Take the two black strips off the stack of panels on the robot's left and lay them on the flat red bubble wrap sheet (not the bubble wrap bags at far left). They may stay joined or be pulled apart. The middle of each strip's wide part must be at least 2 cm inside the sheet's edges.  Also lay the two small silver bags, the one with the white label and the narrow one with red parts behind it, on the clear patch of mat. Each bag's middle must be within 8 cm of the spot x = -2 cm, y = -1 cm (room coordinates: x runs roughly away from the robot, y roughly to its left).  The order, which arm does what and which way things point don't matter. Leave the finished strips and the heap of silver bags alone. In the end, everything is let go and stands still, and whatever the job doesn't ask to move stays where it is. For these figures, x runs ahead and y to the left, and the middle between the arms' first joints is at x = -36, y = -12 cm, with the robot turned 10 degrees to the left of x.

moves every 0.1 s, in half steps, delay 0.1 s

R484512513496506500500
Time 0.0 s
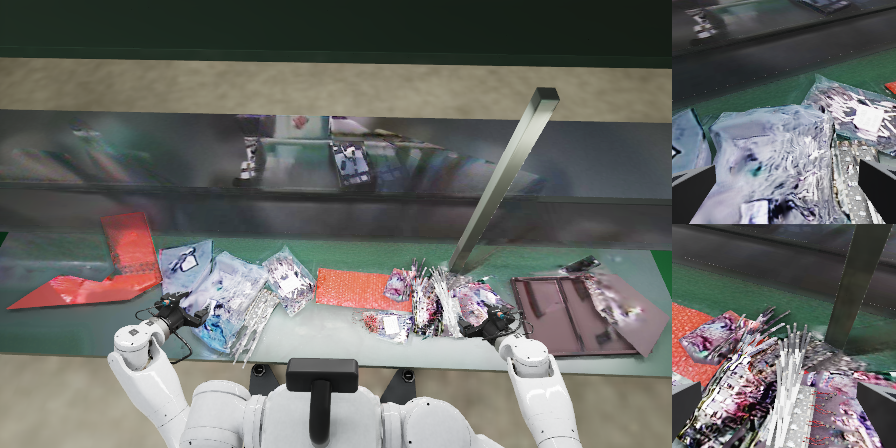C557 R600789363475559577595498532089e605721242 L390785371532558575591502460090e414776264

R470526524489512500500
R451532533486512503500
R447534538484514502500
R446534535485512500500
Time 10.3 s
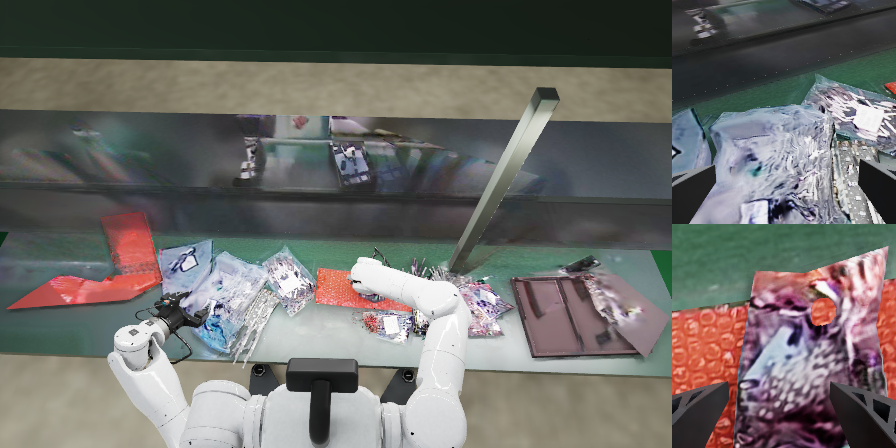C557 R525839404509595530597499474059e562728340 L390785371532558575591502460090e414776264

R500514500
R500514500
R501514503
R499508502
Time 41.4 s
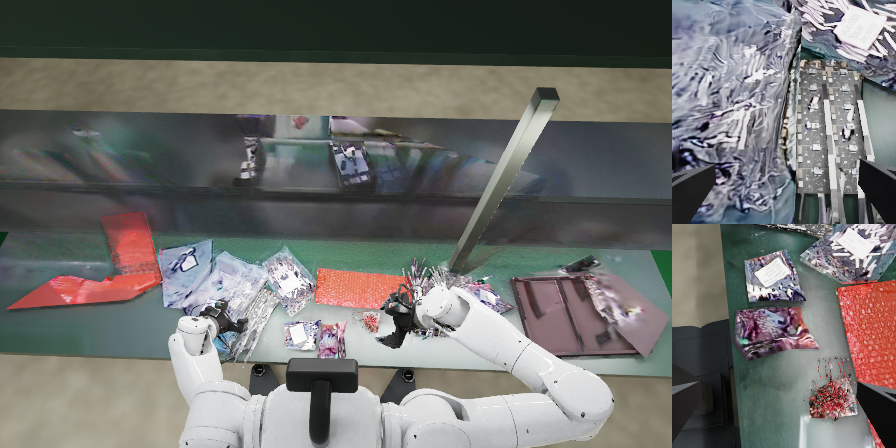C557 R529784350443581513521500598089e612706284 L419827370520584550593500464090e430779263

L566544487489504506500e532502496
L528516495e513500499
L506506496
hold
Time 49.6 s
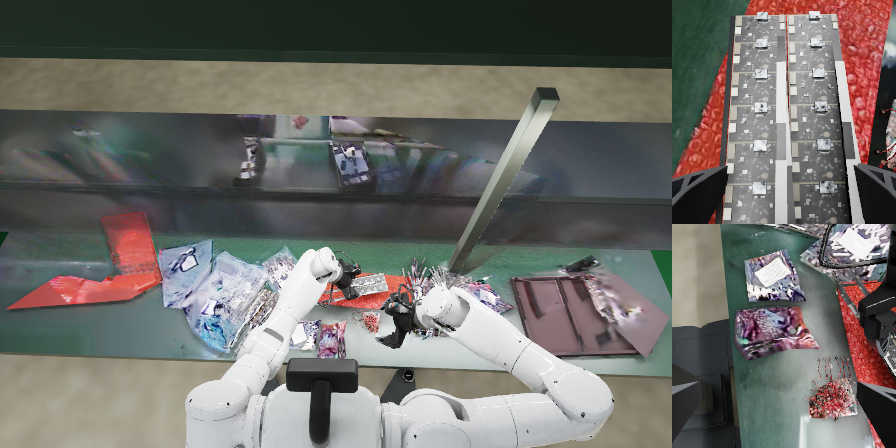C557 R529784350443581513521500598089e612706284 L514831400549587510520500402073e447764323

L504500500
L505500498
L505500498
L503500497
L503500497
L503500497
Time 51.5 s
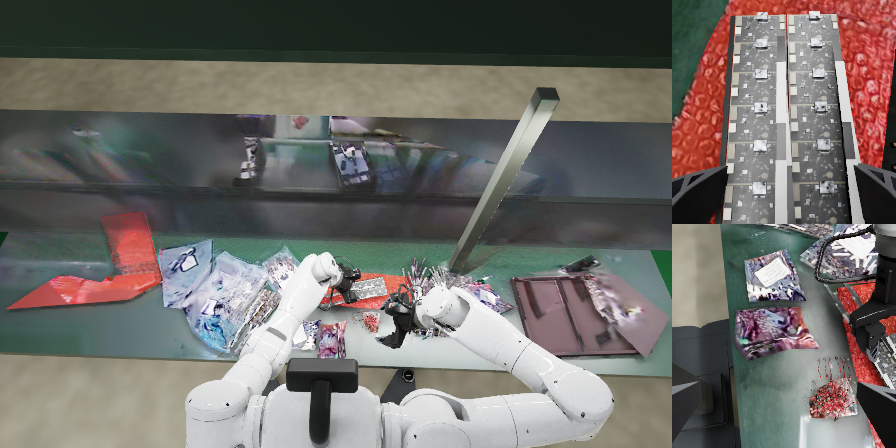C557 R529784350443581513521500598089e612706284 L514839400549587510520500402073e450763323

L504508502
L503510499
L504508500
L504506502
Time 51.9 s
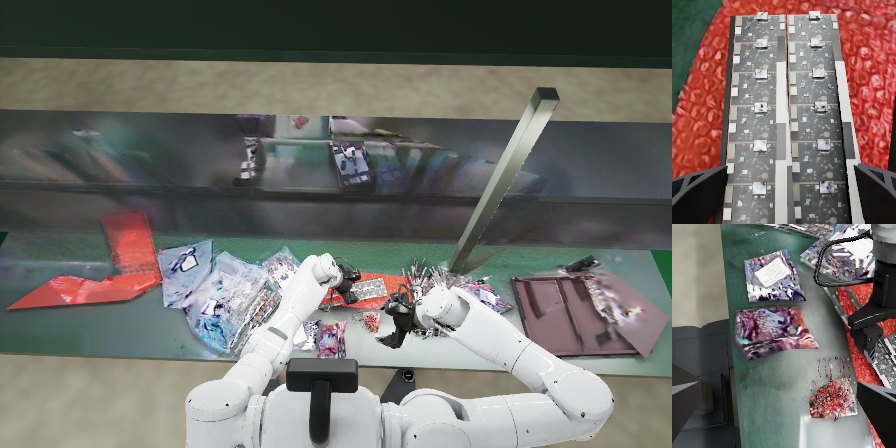C557 R529784350443581513521500598089e612706284 L514841400549587510520500402073e450763324

L504506502
L504504502
hold
hold
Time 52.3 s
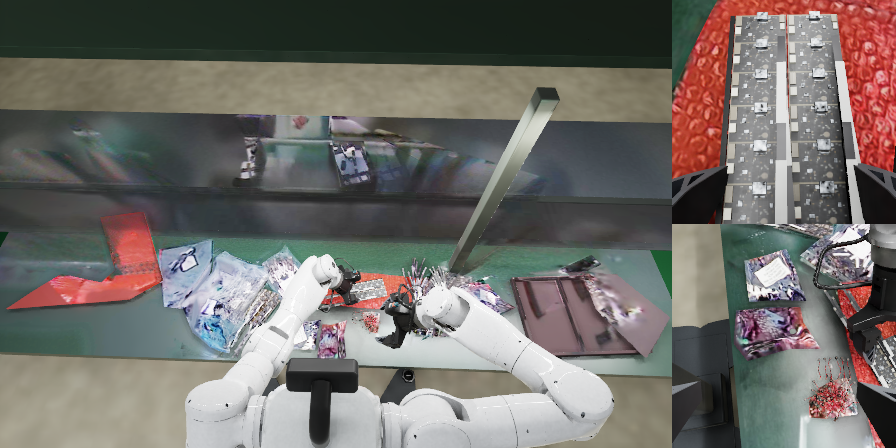C557 R529784350443581513521500598089e612706284 L515842400549587510520500402073e451762324

hold
hold
L502500501500500500518
L500500500500500500518
L500500500500500500511
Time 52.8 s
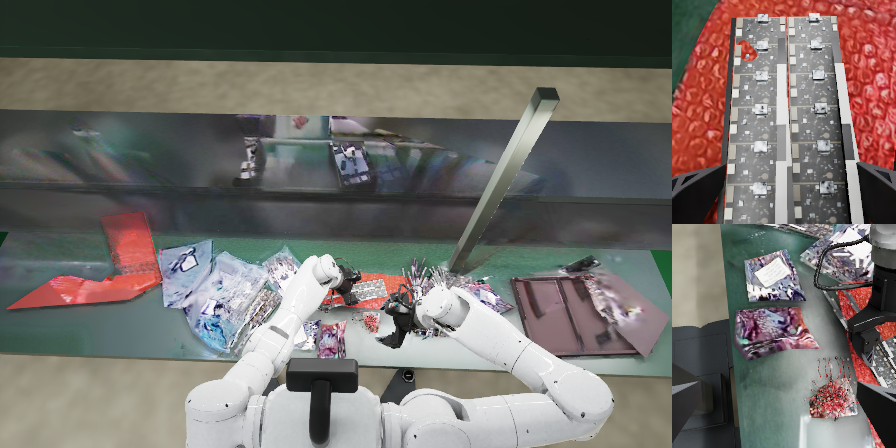C557 R529784350443581513521500598089e612706284 L515842400549587510520500402088e451762324

hold
hold
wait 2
L494486499
L486474496
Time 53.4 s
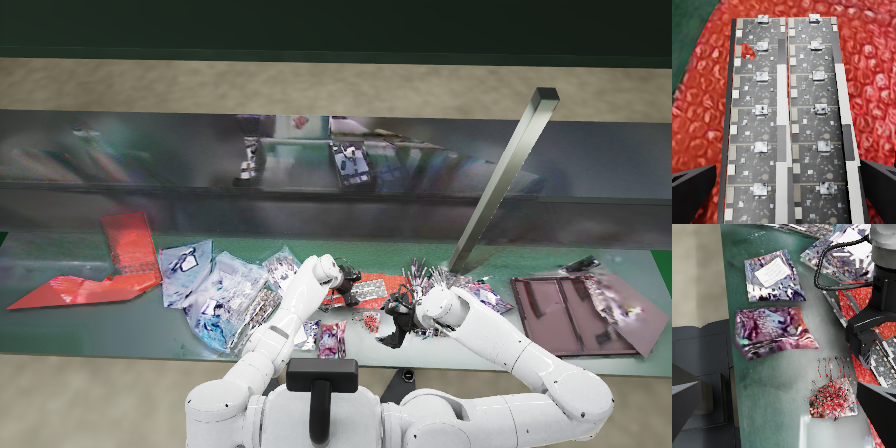C557 R529784350443581513521500598089e612706284 L515839400550586510520500402089e449763324

L480470496
L477474492
L478470495
L478470495
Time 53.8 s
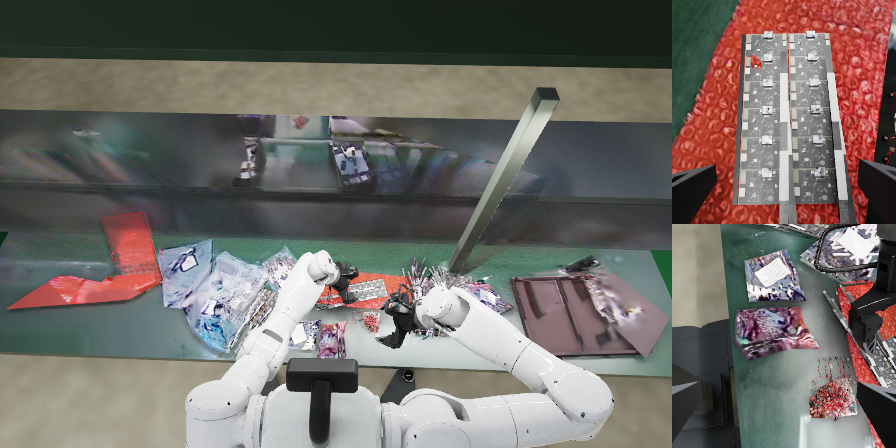C557 R529784350443581513521500598089e612706284 L512833400550586510520500402089e446765322

L478472495
L479472493
L479472493
L481472494
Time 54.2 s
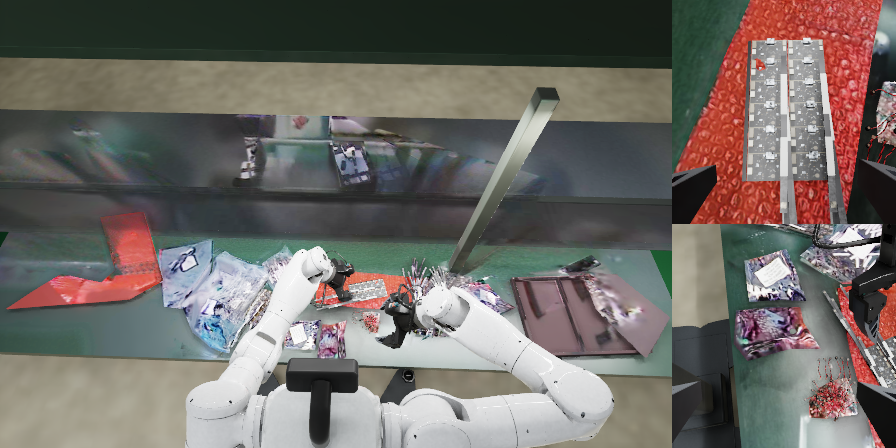C557 R529784350443581513521500598089e612706284 L508825399550586510520500402089e441766321

L486486496
L494500498
L497506497
L497506497
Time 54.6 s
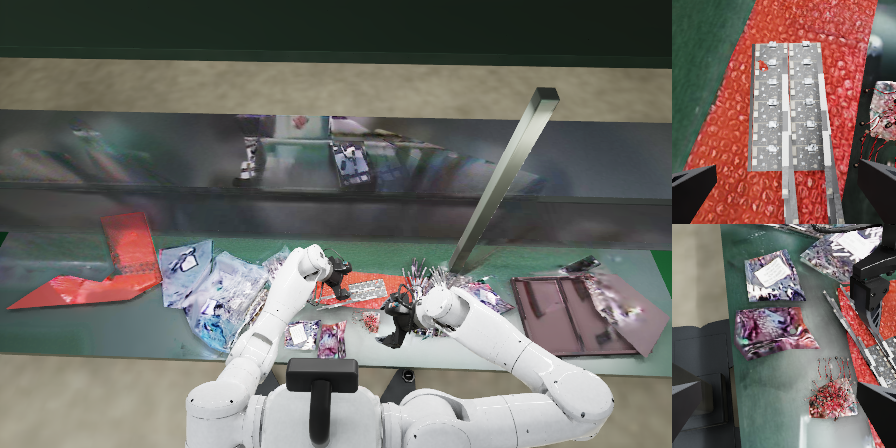C557 R529784350443581513521500598089e612706284 L507824399550586510520500402089e440767321

L497504497
L497504497
L497506497
L499506497
L499504497
L499504497
L499504497
L499504497
L499504497
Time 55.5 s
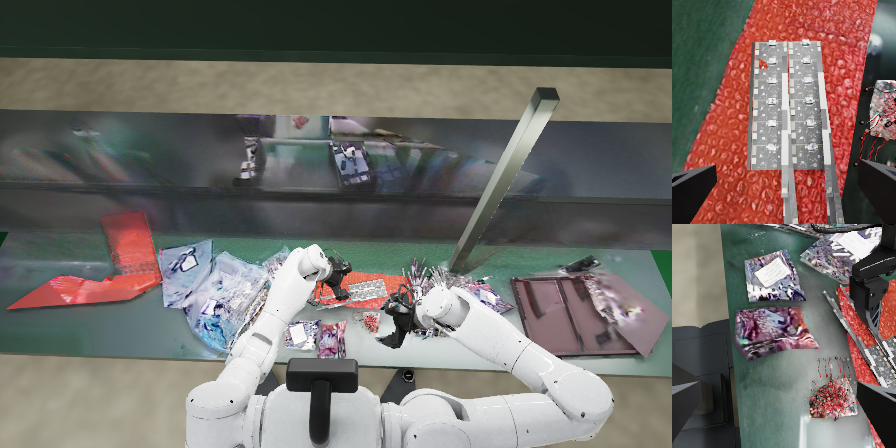C557 R529784350443581513521500598089e612706284 L506824399550586510520500402089e440767321

L499502497
L499502497
hold
hold
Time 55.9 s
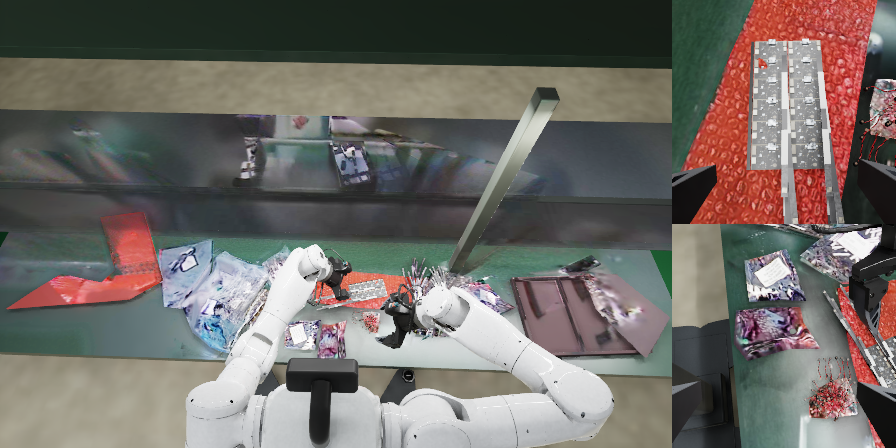C557 R529784350443581513521500598089e612706284 L506824399549586510520500402089e440767321

hold
hold
hold
hold
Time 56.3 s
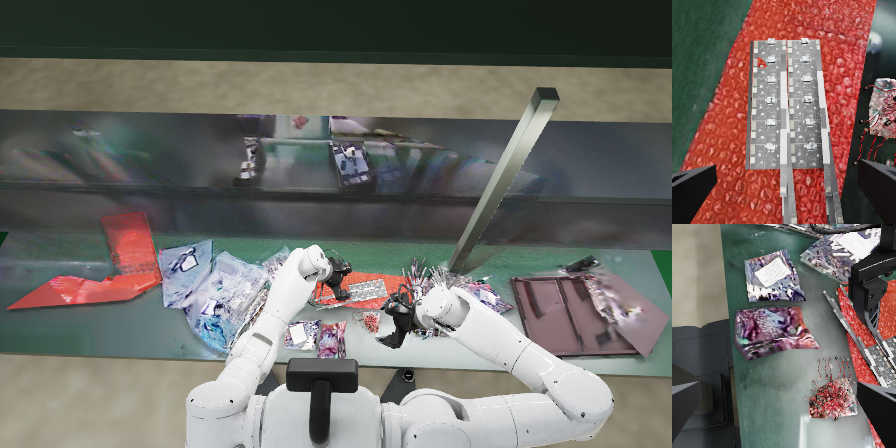C557 R529784350443581513521500598089e612706284 L506824398549586510520500402089e440767321

done
